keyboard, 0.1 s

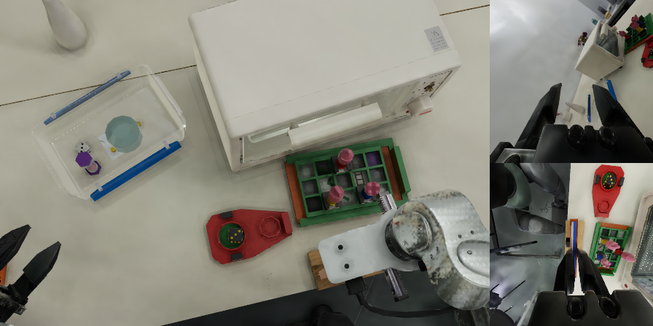R 151 675 62, -22 97 -9, -30 2 95, 4. L -229 612 70, 65 -5 76, 37 89 -25, 43. Camera 819, 0 97 26, 100 0 0

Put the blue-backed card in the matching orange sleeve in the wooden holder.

R> d1 x4
